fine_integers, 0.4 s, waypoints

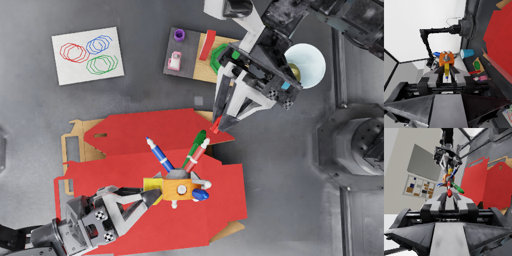R 41 -88 333, -79 53 -29, 50 29 -82, 14. L -66 12 304, 35 -93 -10, 7 14 -99, 12. Camera 1 -9 867, 6 -7 -100, -2 -100 7
4114,-8840,33278,-13608,-12931,3002,1447,-6594,1194,30410,-2609,21128,-18635,1179

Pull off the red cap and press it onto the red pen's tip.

3914,-8716,33387,-13615,-12957,3012,0,-6596,1086,30200,-2570,21150,-18581,0
